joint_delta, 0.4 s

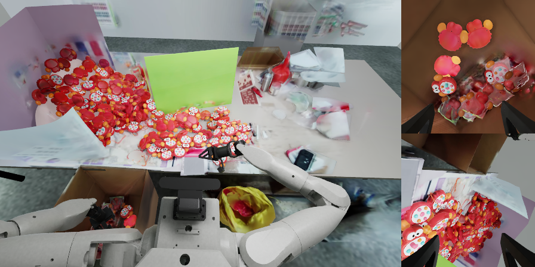R joints -77 -64 85 118 40 42 2, 469 -36 207, -3 90 -43, -41 38 83, 64. L joints 23 110 -77 -125 -27 -17 37, 180 489 -85, -10 -11 -99, -72 70 -1, 68. Camera -85 -24 1097, 63 0 -78, 4 -100 2

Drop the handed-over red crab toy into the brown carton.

R500500500500500500500501 L520595540465577404519499
